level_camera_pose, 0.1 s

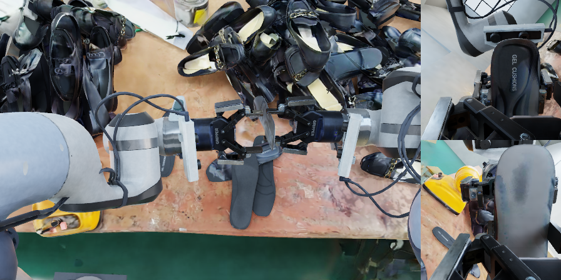R 134 674 334, -100 0 3, 2 -76 65, 66. L 117 653 307, 100 -4 3, 6 77 -63, 87. Camera 952, 0 92 40, 100 0 0
R533669333400500503502424565066 L529663327600496503506577437087

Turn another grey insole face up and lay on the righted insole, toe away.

R533669333400500503502424565042 L529662327600495504506577437088
